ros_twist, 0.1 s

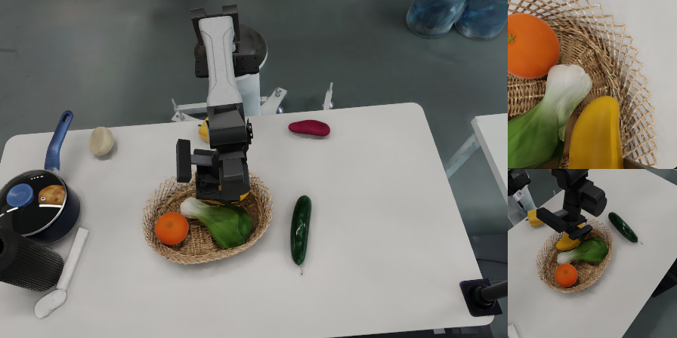R 448 -5 60, 5 -41 -91, -100 -7 -3, 73. Camera 826 75 879, -46 -1 -89, 5 100 -4

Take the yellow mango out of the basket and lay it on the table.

twist: {linear: {x: 0.009, y: 0.003, z: -0.016}, angular: {x: 0.00, y: 0.00, z: 0.00}}
gripper: {position: 0.073}
